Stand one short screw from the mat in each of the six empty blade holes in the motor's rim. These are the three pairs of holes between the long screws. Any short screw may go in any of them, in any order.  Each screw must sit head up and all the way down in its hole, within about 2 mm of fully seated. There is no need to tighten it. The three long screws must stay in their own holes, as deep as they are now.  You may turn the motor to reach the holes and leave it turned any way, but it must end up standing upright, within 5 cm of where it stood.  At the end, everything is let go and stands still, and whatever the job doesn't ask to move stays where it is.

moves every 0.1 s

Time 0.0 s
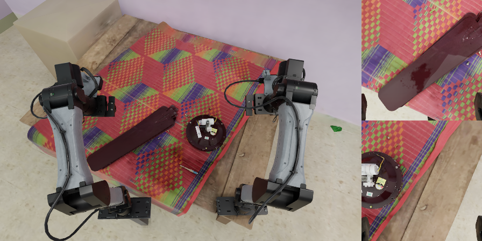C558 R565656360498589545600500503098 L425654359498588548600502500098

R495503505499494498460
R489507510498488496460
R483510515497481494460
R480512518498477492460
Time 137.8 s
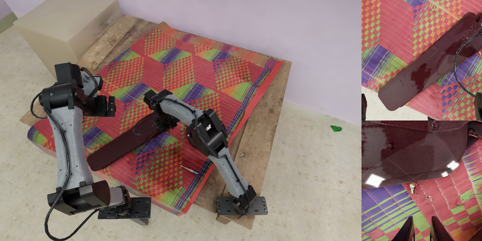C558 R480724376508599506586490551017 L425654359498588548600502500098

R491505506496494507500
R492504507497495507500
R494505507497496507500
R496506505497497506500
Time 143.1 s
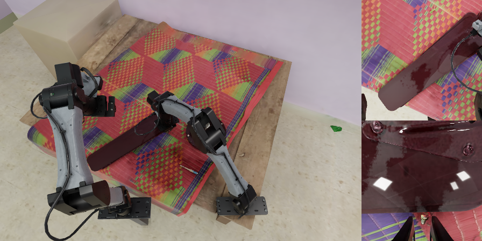C558 R477732378499600501582500557017 L425654359498588548600502500098

R503507497
R503507497
R503507497
R503507497
R503507497
R503506497
R503506497
R503506497
R503505498
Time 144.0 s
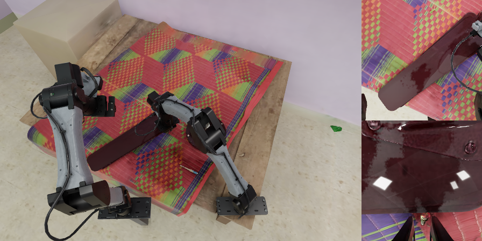C558 R477732378499600501582500557017 L425654359498588548600502500098

R502505498
R502504498
R502505498
R502505498
R502504498
R502504498
R502505498
R502505498
R502505498
R502504498
R502505498
R502504498
R502504498
R502504498
R502504497
R502504497
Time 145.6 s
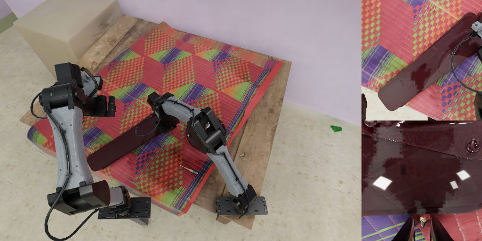C558 R477733377500600501582500557017 L425654359498588548600502500098

R501502498
hold
hold
R500500500500500500495
R500500500500500500495
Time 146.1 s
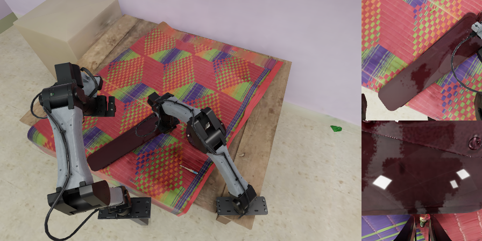C558 R478734377500600500582500557013 L425654359498588548600502500098

R499500500500500500493
R499500500500500500494
R499500500500500500495
R499500500500500500495
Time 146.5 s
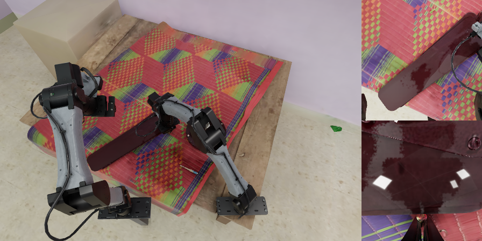C558 R478734377500600500582500557006 L425654359498588548600502500098

R499500500500500500495
R499500500500500500495
R500484498501500501505
R501467496502500502500
R501456482503505503500
R500446469505510505500
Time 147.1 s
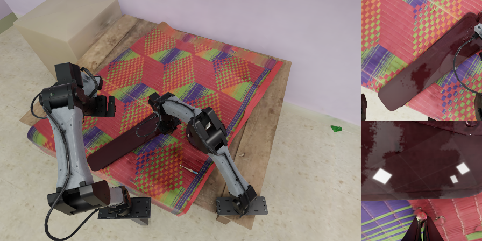C558 R480731374502600498583500556006 L425654359498588548600502500098

R499450461505515506500
R495462455505516507500
R495477462504514505500
R496497469501512502500
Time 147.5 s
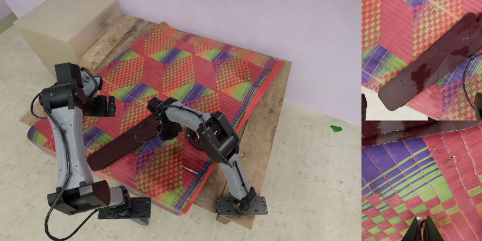C558 R481723362498600501589501545006 L425654359498588548600502500098

R494506480501511502500
R495510483500509501500
R495508485500507501500
R494505488500505501500
